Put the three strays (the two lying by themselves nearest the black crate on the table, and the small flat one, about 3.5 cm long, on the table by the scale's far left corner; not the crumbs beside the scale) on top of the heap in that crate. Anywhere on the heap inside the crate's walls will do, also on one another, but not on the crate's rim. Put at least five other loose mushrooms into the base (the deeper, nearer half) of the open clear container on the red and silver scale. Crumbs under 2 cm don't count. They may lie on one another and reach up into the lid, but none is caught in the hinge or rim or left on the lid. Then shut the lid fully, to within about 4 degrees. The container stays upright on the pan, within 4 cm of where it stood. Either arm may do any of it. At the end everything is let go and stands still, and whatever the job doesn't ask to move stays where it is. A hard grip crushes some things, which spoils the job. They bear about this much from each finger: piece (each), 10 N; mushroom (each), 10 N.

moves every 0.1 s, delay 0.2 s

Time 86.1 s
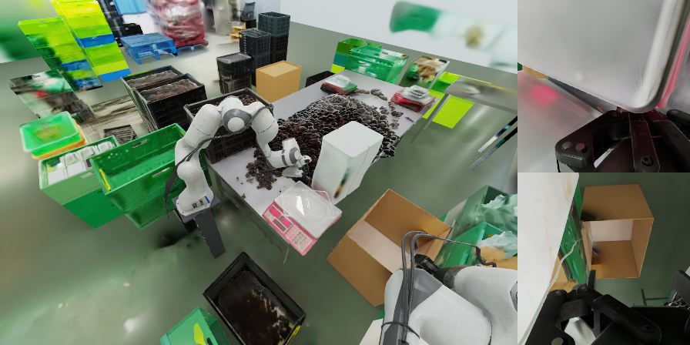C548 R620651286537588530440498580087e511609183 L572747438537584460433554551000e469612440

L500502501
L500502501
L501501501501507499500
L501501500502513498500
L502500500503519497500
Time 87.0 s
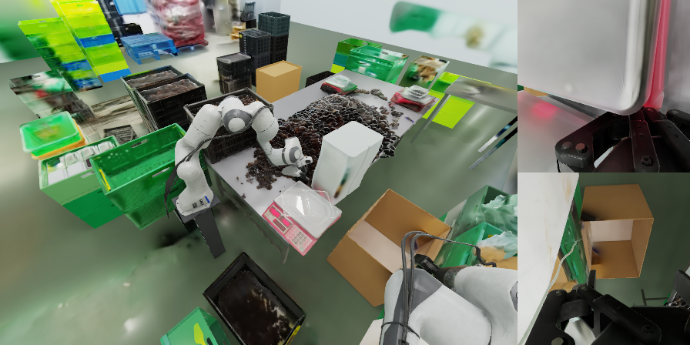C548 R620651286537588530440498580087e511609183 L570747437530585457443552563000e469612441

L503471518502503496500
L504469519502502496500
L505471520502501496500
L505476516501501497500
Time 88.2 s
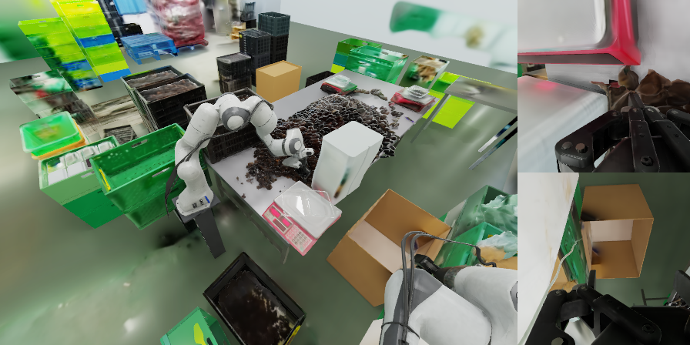C548 R620651286537588530440498580087e511609183 L572739448530586459448550569000e467610442

L505489499
L505489499
L505489499
L505490499
L503492499
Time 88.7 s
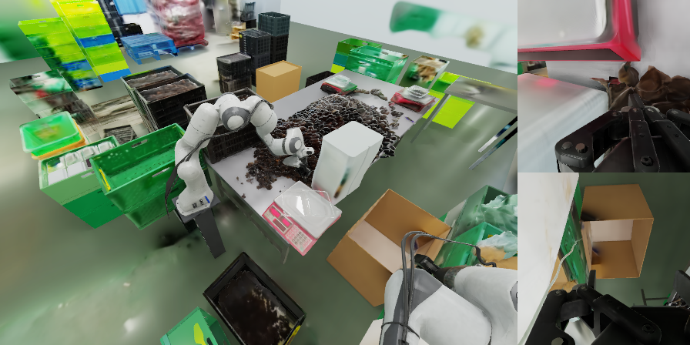C548 R620651286537588530440498580087e511609183 L572738449530586459448551569000e467610442

L502495498
L500498498
hold
L499502499
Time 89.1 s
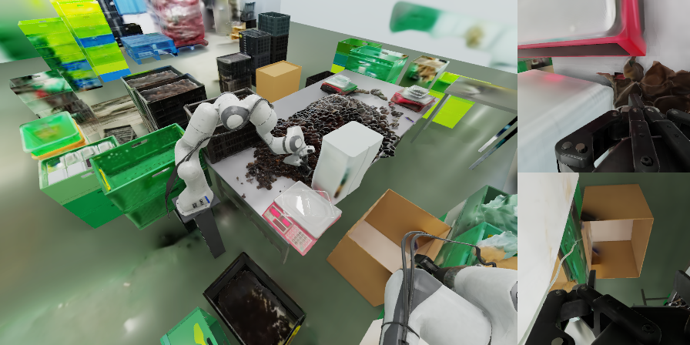C548 R620651286537588530440498580087e511609183 L573735449531586459449552568000e466609443

L499502500
L499502500
L499502500
L499502500
L499502500
L499502500
L499502500
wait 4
L500501494504497497500
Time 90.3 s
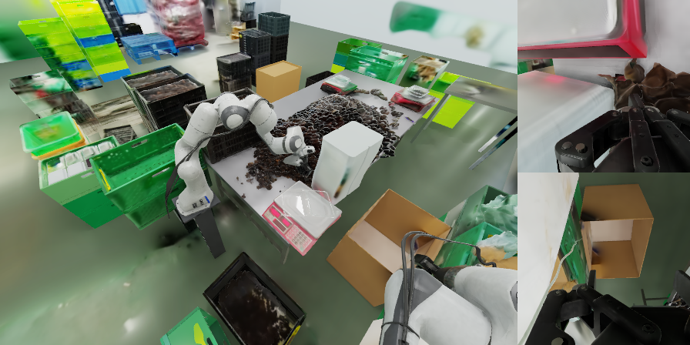C548 R620651286537588530440498580087e511609183 L573736449531585458449552568000e466609443

L500502487507495494500
L502505481510492491500
L501505478512491489500
L503509479513492489500
L504512482512493491500
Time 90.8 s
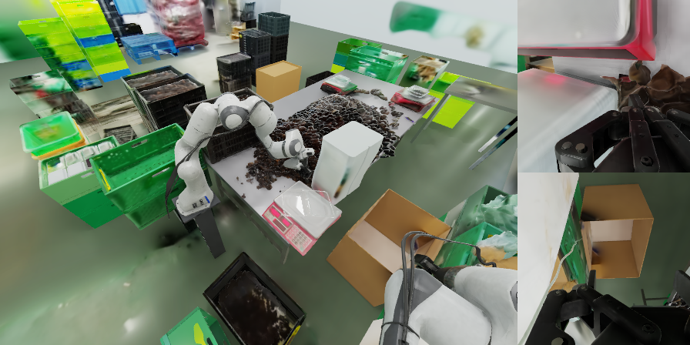C548 R620651286537588530440498580087e511609183 L575738445537586464447551568000e466609441

L506511486509495493500
L509509498506497495500
L511507509504499497500
L514505515503499498500
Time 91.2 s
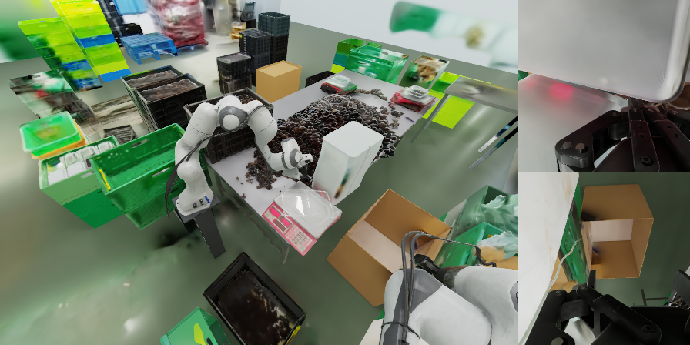C548 R620651286537588530440498580087e511609183 L576740438547585475447550568000e467609438

L517503517503499498500
L517503515503500498500
L518503515503500498500
L521502516502499498500
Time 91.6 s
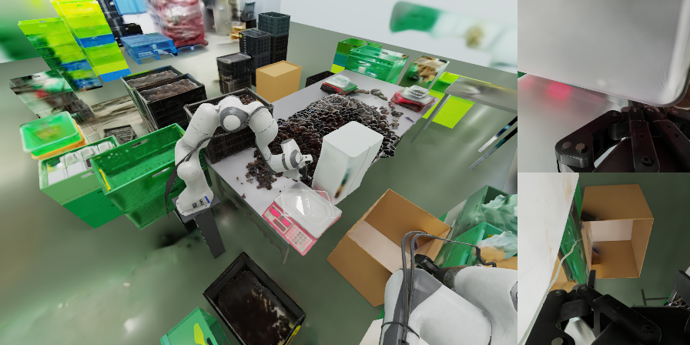C548 R620651286537588530440498580087e511609183 L576741439547585476447549569000e468610438

L523502518502499498500
L523501518502498498500
L523501518502498498500
L522500516502498498500
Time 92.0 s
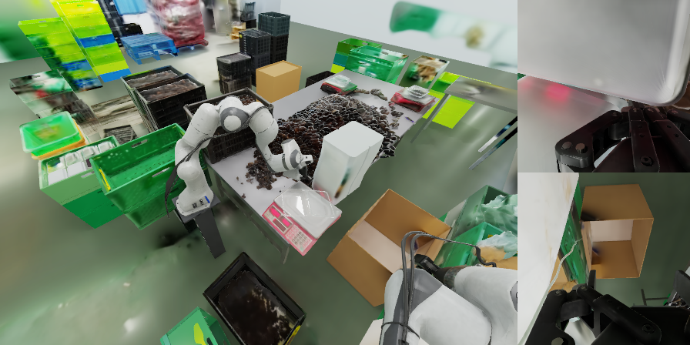C548 R620651286537588530440498580087e511609183 L577741440547585475447549570000e468610438

L520500515503498498500
L520500514503498498500
L519499514502498498500
L519499514502498498500
